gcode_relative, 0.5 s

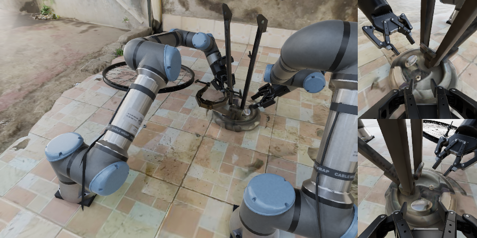R 592 -275 90, -8 72 -69, 99 11 0, 71. L 645 -152 88, -53 -53 -67, -71 71 0, 43. Camera -400 -177 768, 74 21 -64, 27 -96 0

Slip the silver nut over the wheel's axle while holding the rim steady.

T1 G91 G1 X0.5 Y-0.3 Z0.8 A0.0 B0.0 C0.0 S70.7
T2 G91 G1 X-0.3 Y1.9 Z0.7 A0.2 B-0.2 C0.1 S42.2
